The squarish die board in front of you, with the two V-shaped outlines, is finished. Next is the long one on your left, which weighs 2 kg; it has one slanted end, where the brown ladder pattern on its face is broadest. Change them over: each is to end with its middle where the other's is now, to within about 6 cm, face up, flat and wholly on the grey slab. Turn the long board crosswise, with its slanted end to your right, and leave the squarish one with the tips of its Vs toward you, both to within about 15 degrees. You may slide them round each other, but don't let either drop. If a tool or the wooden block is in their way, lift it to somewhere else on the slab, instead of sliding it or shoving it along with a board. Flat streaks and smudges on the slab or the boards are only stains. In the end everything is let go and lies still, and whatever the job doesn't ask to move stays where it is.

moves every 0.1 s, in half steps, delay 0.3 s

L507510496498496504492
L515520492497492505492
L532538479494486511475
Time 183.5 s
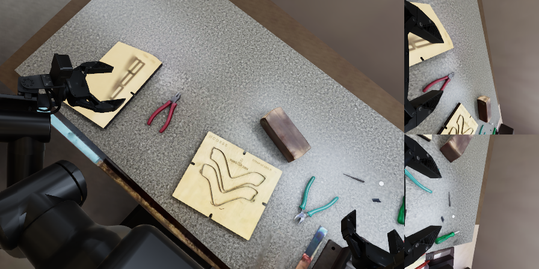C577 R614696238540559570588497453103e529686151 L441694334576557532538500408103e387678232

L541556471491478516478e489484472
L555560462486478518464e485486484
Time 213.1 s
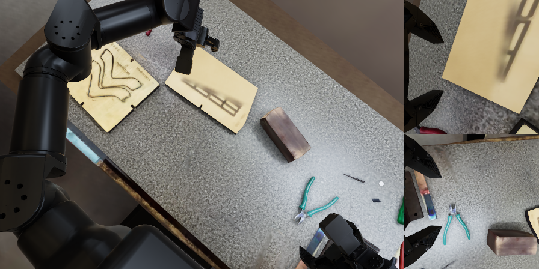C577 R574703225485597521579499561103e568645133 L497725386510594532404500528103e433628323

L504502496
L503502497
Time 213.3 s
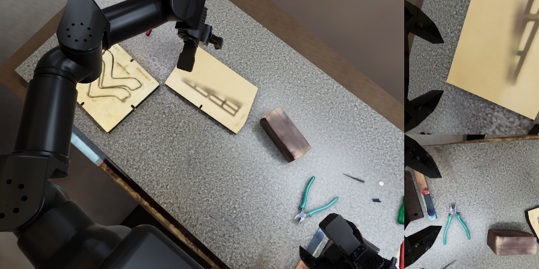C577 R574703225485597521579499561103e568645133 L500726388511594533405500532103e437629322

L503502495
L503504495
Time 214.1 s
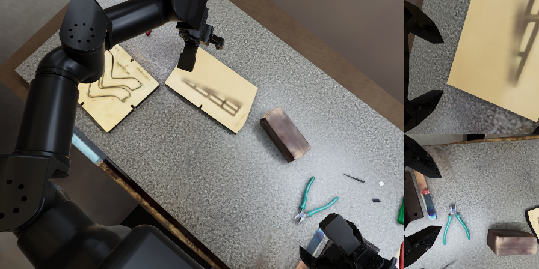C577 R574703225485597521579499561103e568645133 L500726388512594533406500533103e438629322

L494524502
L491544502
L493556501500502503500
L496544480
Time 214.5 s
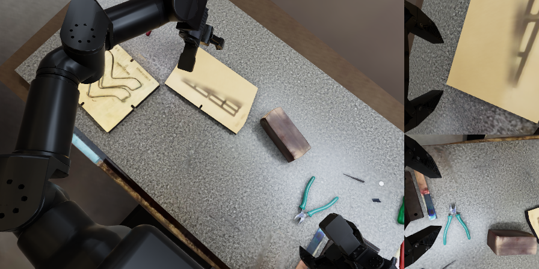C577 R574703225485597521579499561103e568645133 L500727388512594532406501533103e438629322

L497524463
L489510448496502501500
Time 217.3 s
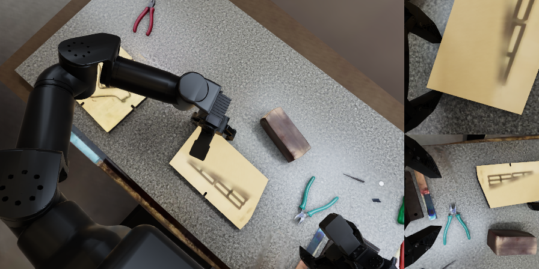C577 R574703225485597521579499561103e568645133 L508737306500600504409499543104e430643319

L508498488
L504498496
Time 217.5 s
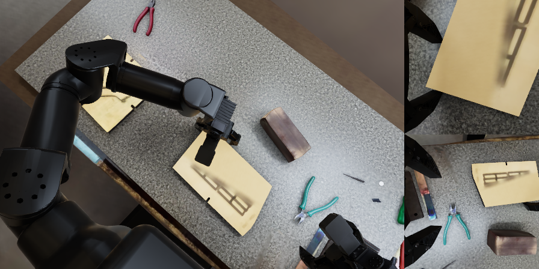C577 R574703225485597521579499561103e568645133 L511737302500600502409499542104e432646317

L503498497
L503498497
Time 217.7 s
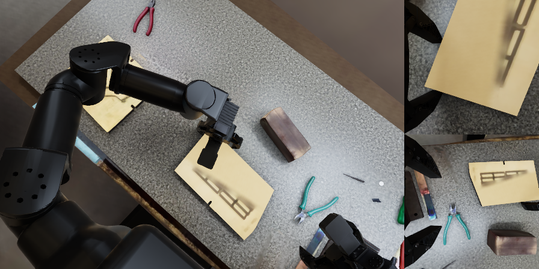C577 R574703225485597521579499561103e568645133 L512737299500600500409500542104e433647317

L503498497
L503500497
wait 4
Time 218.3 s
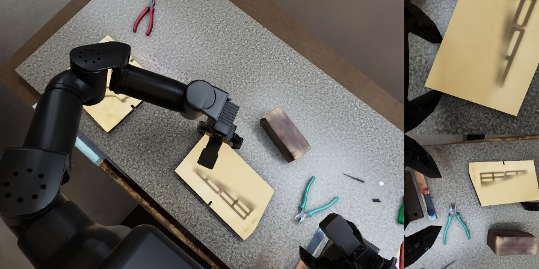C577 R574703225485597521579499561103e568645133 L512737299500600500409500541104e433647317

L500488506
L499476514
L499440523
L498414531
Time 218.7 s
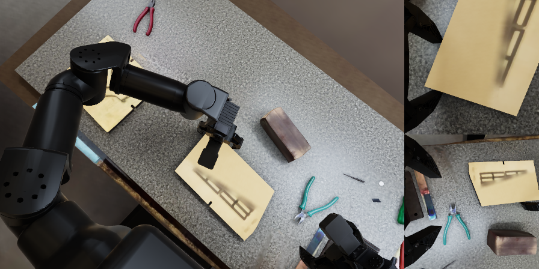C577 R574703225485597521579499561103e568645133 L512737299500600500409500541104e433647317

L498406549
L496412562
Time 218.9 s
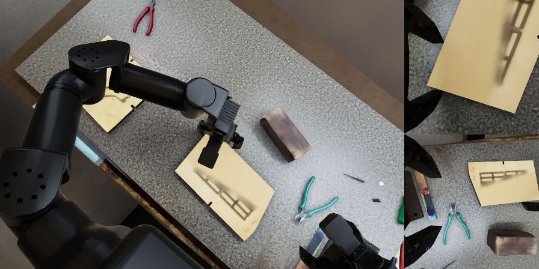C577 R574703225485597521579499561103e568645133 L512734299500600498409501542103e433646318

L495436555
L496458541
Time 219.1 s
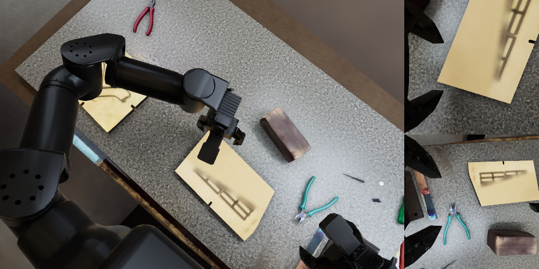C577 R574703225485597521579499561103e568645133 L512725301500600498409501542103e431642319

L494482524
L495494515
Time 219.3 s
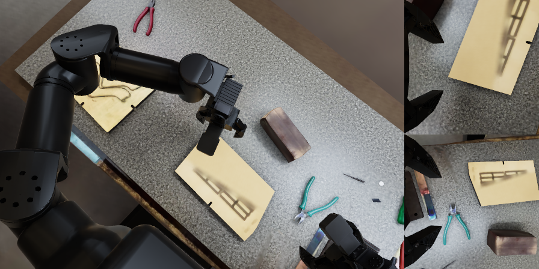C577 R574703225485597521579499561103e568645133 L512717306500600498409501542103e430639320

L494500511
L494500508
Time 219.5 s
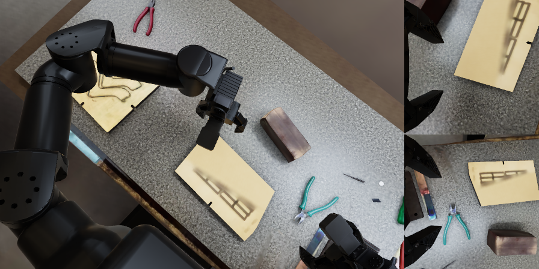C577 R574703225485597521579499561103e568645133 L512714308501600499409501542103e430637321

L494500508
L494500508
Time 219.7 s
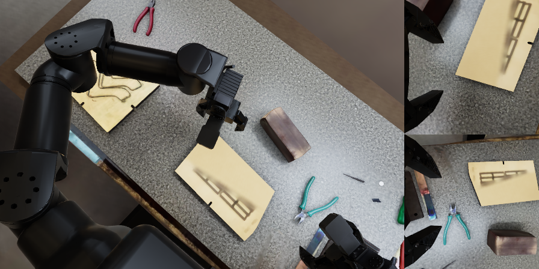C577 R574703225485597521579499561103e568645133 L512714309501600499409501542103e430637321

L495500507
L497500505
hold
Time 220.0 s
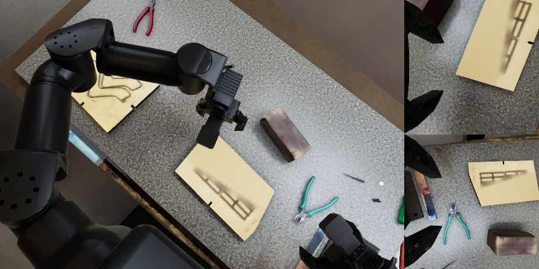C577 R574703225485597521579499561103e568645133 L512714309501600499409501542103e429637321

hold
hold
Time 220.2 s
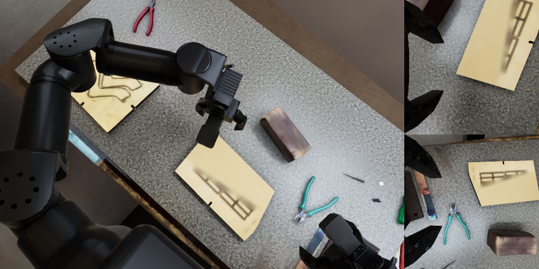C577 R574703225485597521579499561103e568645133 L512713310500600499409501542103e429637321

hold
hold
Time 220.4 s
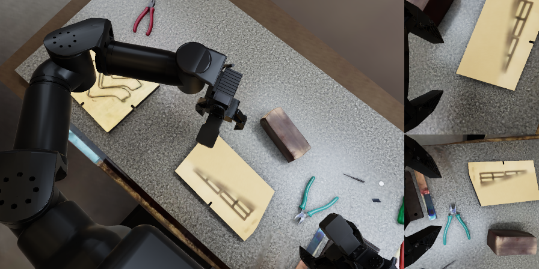C577 R574703225485597521579499561103e568645133 L512713310500600500409500541103e429637321

hold
hold
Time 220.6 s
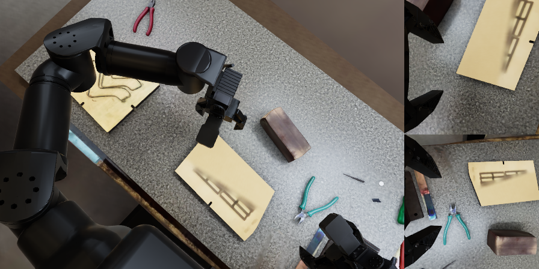C577 R574703225485597521579499561103e568645133 L512713310500600500409500541103e429637321

hold
hold
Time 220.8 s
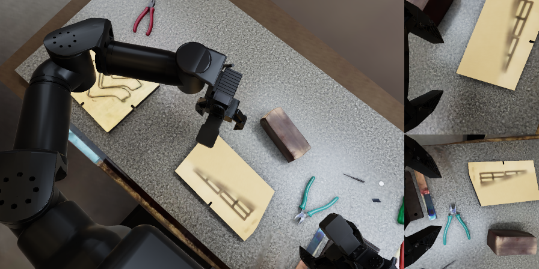C577 R574703225485597521579499561103e568645133 L512713310500600500409500541103e429636321

hold
hold
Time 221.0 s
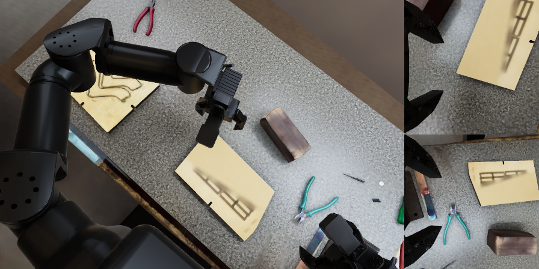C577 R574703225485597521579499561103e568645133 L512713310500600500409500541103e429636321

hold
hold
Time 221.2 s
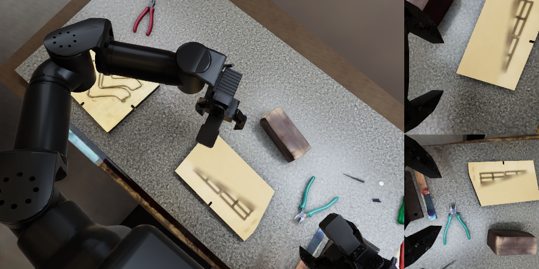C577 R574703225485597521579499561103e568645133 L512713310500600500409500541103e429636321

hold
hold
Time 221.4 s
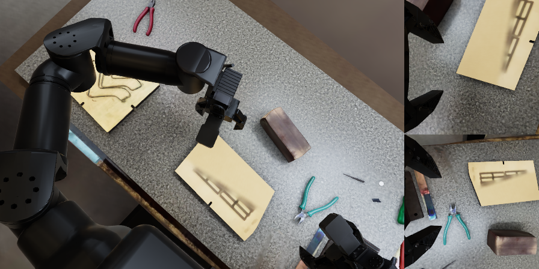C577 R574703225485597521579499561103e568645133 L512713310500600500409500541103e429636321

done
